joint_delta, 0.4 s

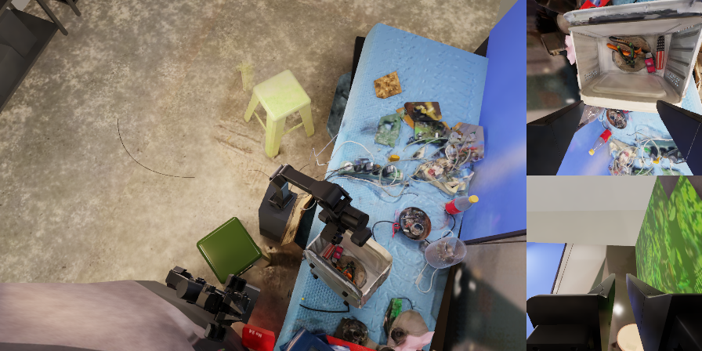R joints 0 4 51 -1 0 0, 46 -229 521, 69 0 73, 1 -100 -1, 13. L joints -18 84 116 -89 1 93, 283 135 351, 51 -19 -84, -78 31 -54, 86. Camera 72 -128 1578, -11 27 -96, 92 38 0

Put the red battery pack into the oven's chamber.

done
